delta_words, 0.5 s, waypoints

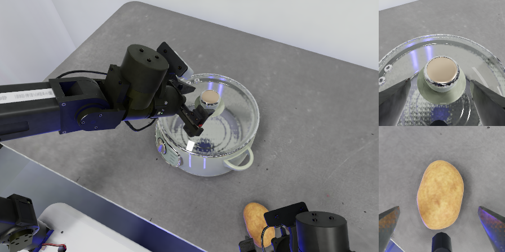R 164 539 64, -12 88 46, 96 0 26, 88. L 21 405 309, 69 57 46, 55 1 -83, 71. Camera 606, 0 85 52, 100 0 0

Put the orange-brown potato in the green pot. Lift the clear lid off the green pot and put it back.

R left 4 down 41 away 25 tipaway 1 cw 3 close 40 L right 23 down 13 away 14 tipaway 1 tipright 1 close 40
